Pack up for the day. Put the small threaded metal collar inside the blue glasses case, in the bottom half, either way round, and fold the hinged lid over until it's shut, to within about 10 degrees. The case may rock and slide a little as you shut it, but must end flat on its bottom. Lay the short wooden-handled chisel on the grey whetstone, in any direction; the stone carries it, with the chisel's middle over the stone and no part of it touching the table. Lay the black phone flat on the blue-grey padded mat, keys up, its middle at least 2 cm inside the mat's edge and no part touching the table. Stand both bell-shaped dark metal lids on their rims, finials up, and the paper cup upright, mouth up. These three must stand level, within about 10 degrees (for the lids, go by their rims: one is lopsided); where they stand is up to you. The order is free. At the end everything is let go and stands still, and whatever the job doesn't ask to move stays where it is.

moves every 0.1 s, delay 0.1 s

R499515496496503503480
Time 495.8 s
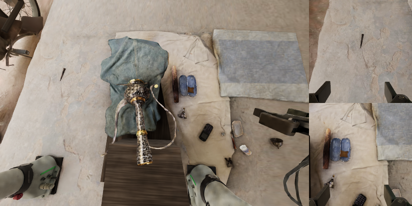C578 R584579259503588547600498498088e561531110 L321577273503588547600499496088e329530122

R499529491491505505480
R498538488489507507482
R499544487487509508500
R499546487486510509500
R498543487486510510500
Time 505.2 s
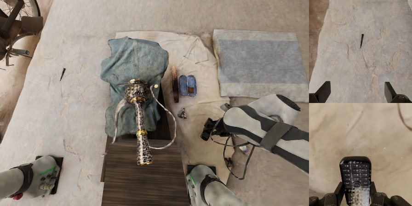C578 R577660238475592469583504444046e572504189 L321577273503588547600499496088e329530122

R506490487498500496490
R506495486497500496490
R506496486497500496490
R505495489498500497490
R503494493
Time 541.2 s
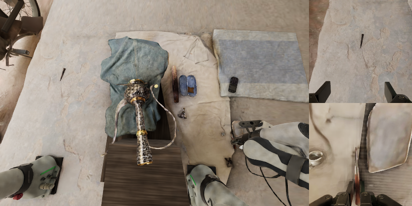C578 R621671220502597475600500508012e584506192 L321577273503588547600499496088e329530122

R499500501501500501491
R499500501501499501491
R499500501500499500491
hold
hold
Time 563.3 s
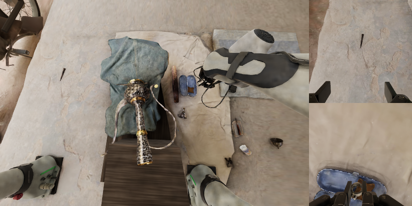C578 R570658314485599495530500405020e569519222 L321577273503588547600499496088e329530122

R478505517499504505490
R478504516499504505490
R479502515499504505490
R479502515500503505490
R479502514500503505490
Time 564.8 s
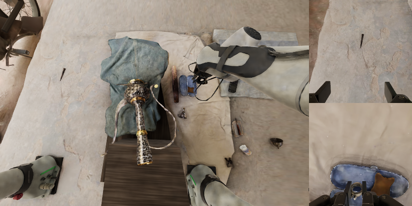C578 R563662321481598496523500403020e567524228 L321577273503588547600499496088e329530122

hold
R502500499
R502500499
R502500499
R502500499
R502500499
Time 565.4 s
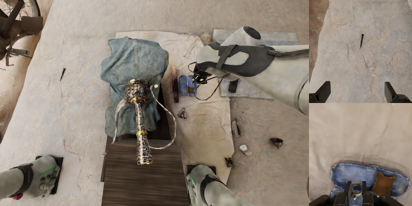C578 R563662321480598495524500403020e567525228 L321577273503588547600499496088e329530122

R502500499
hold
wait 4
R499506500
R499511500500499500490
R499514501
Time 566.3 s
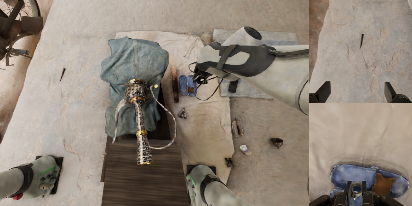C578 R563662321480598495524500403020e568525229 L321577273503588547600499496088e329530122

R499515502
R499514504501499500490
R499512507
R498511508
R498511509503499500490
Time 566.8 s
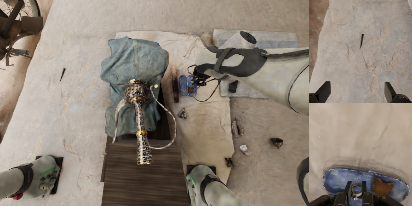C578 R563667319480598493525498403020e568527230 L321577273503588547600499496088e329530122

R498509508
R498506508
R498503507
R498501507
R498501507
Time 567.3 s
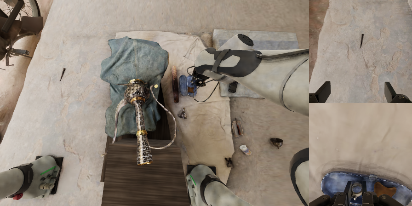C578 R563669320480598493526499404020e568528232 L321577273503588547600499496088e329530122

R498501507
R498501506
R499501504
R500501502
hold
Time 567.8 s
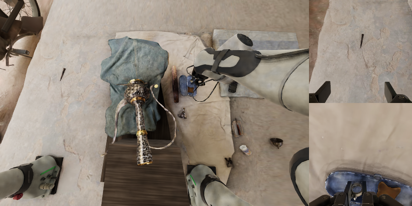C578 R563669321480598495526501404020e568528232 L321577273503588547600499496088e329530122

hold
hold
hold
R499499500499500499514
R499499500499500499509
R500499499499500499509
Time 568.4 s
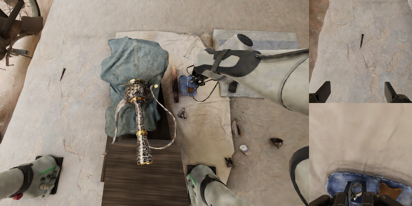C578 R563669322480598496526501403023e568529232 L321577273503588547600499496088e329530122

hold
R500500498
R500500498
R500500498
hold
hold
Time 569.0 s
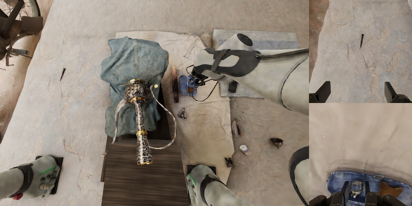C578 R562669322479598495526501404029e568529232 L321577273503588547600499496088e329530122

R502500499
R503500500
R503500500
R503500500
hold
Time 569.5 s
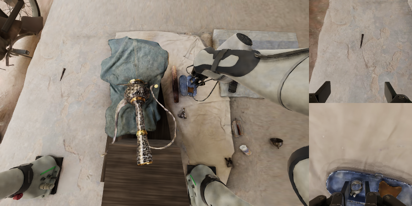C578 R562669322480598495526500403029e568529232 L321577273503588547600499496088e329530122

hold
hold
hold
hold
R501476500
R502452500
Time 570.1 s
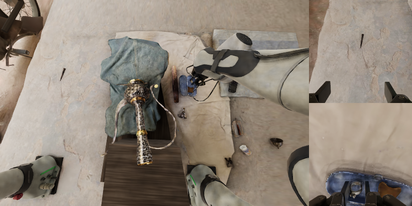C578 R563669322481598495526500403029e568528232 L321577273503588547600499496088e329530122

R499452490497493502500
R494459477495485504500
R490473466493480506500
R489486462492476508500
R489493461492475510500
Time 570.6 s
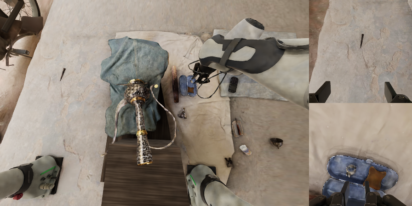C578 R562657317480597485538494408029e568524228 L321577273503588547600499496088e329530122

R488494462492474511500
R487492464492474513500
R487491466493474514500
R486491467493475515500
R486492468493475516500
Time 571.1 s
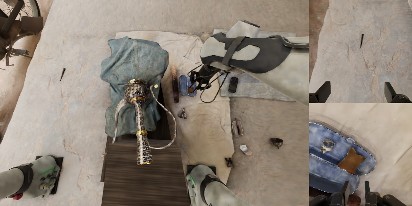C578 R558656302476591466564488424029e569524227 L321577273503588547600499496088e329530122

R486494468493476517500
R485495469493476518500
R485496469494477519500
R485497469494477520500
R486497471494479520500
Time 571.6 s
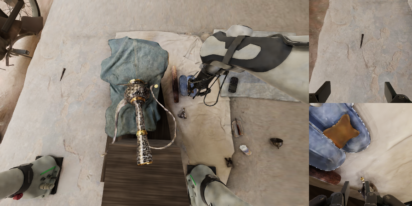C578 R554654289473581448584493446029e570525228 L321577273503588547600499496088e329530122

R487496475495482519500
R488496480496485517500
R491497488498489513500
R491497491499491512500
R492497492500492512500
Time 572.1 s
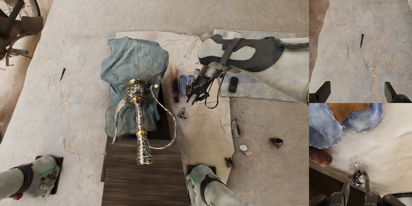C578 R551653280471572437592503462029e572527230 L321577273503588547600499496088e329530122

R492496491500492512500
R492497491499492512500
R492497491499493511500
R491497491499493511500
R492498493500494511500
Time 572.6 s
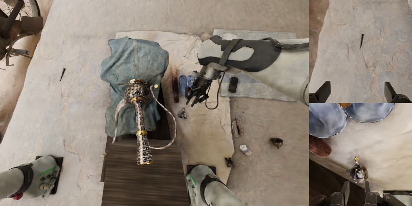C578 R550652276471568433594509468029e572528231 L321577273503588547600499496088e329530122

R493498496501495509500
R494498499501496508500
R495497500501497507500
R495497501501497506500
R495498501502498506500
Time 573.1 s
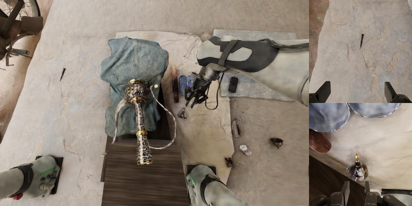C578 R549652275470566431595512471029e573528232 L321577273503588547600499496088e329530122

R496498501502498505500
R497499500501499504500
R498500500
hold
R498501500
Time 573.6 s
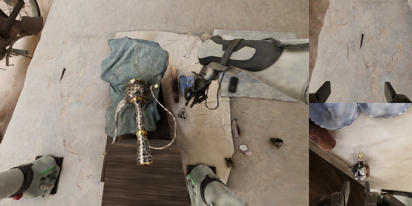C578 R549652275468566431595517473029e574529232 L321577273503588547600499496088e329530122

R498500500
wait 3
R497513498
R495523496
R494531494
R494528495
R494526494
R495522495501499499500
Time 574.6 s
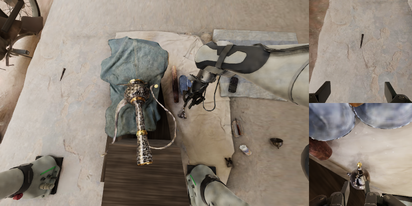C578 R547659274468564431595518473029e574532234 L321577273503588547600499496088e329530122

R495518496
R496516497
R497514497
R498514497
R499513496
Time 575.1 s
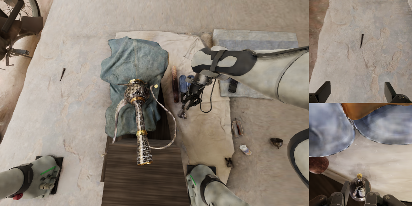C578 R546664273468564430595517473029e574534237 L321577273503588547600499496088e329530122

R499514496
R499513496
R499510496
R499507497
R500504497
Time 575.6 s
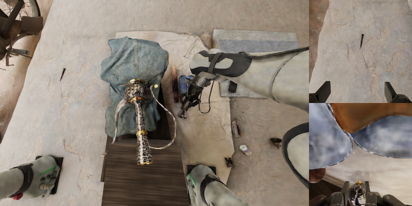C578 R546667273468564430595517473029e574536238 L321577273503588547600499496088e329530122

R500503498
R500503498
R500503498
R500502497
R501501496
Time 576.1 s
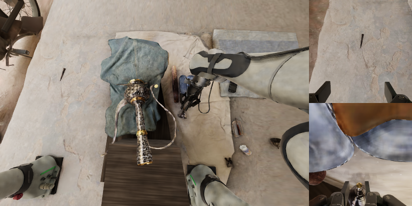C578 R545668273468565431595517473029e574536238 L321577273503588547600499496088e329530122

R502500496
R502499497
R503497499
R502496500
R501496500
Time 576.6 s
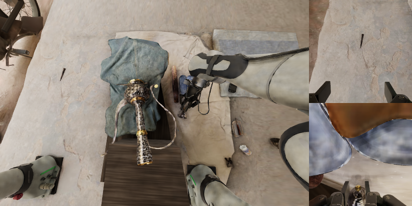C578 R545669272469565431595517474029e573536238 L321577273503588547600499496088e329530122

R500497500
hold
hold
hold
hold
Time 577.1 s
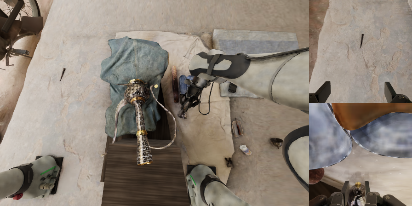C578 R546668272469566431595517474029e573535237 L321577273503588547600499496088e329530122

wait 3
R499502501500500500493
R499504501500500500493
R499504501500500500494
R499504501
R500503501
R500503501
R500503500
R500503500
R500503500
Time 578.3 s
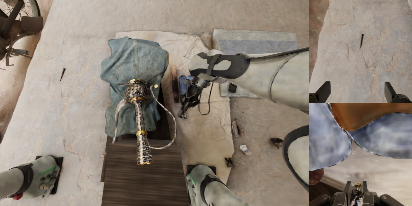C578 R546668272469566431595517474021e573535237 L321577273503588547600499496088e329530122

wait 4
R500499502
R500499502
R500499502
hold
hold
R500499502500500500478
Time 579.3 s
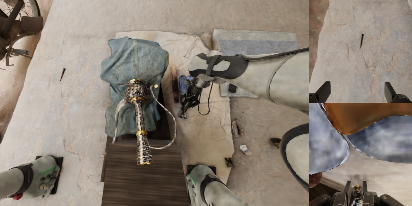C578 R545669272469566431595517474021e573536238 L321577273503588547600499496088e329530122

R500499501500500500478
R500499501500500500480
R500499500500500501490
R500499500500500501490
R500499499500500500490
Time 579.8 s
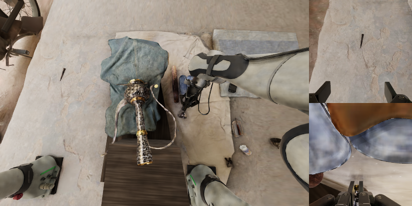C578 R545669272469566431595517474010e573535237 L321577273503588547600499496088e329530122

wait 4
R503482500
R506464500
R508446500
R511434500
R508447499
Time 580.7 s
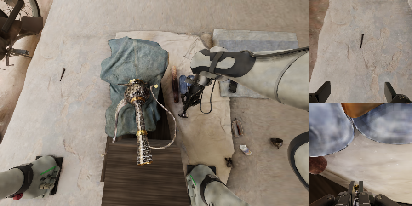C578 R547662273470566431595517475010e573533235 L321577273503588547600499496088e329530122

R506466498
R503485495
R501497491
R500500490497502500490
R500500491
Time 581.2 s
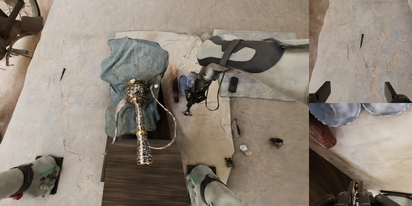C578 R548651274470567432595518475010e573527230 L321577273503588547600499496088e329530122

R500499494
R500498497
R499498499
R498498500
R497498501
